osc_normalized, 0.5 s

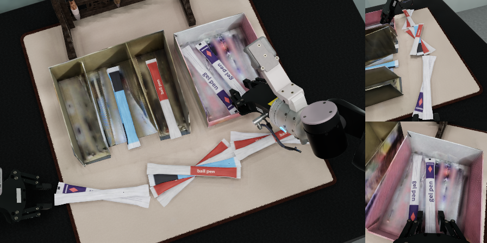R 535 -176 27, 67 25 -70, 35 -94 0, 28. L 425 238 49, -10 -76 -64, -98 18 -6, 28. Camera 179 49 1000, 31 -9 -95, -28 -96 0

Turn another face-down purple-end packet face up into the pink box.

[-0.122, -0.068, 0.223, 0.046, -0.098, 0.060, 0.22, -0.002, -0.036, -0.048, -0.002, -0.002, 0.003, 0.23]
